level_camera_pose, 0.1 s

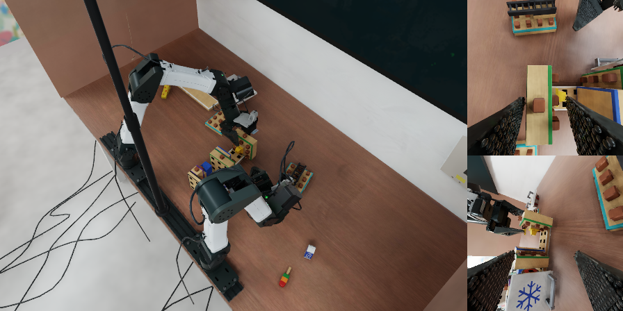R 94 983 611, -19 33 92, 43 87 -23, 90. L 35 962 779, 36 87 -34, -65 -3 -76, 62. Camera 1070, 0 81 59, 100 0 0
R523746403481533592543587477090 L509741445536587466435497424062

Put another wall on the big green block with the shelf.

R523746403481533592543587477091 L507733447539586467437498422063
